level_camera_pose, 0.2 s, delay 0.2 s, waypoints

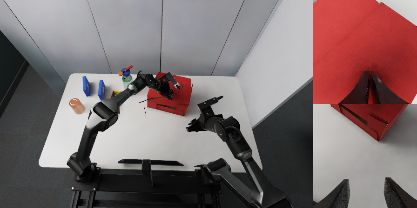R 188 720 343, -21 84 51, 92 0 39, 40. L 84 821 575, 60 77 22, 47 -12 -87, 0. Camera 978, 0 86 51, 100 0 0
R547680336479584551592500539040 L521705394560577522547488413000

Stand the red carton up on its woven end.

R547680336479584550592500539040 L521704390555579526536506407000
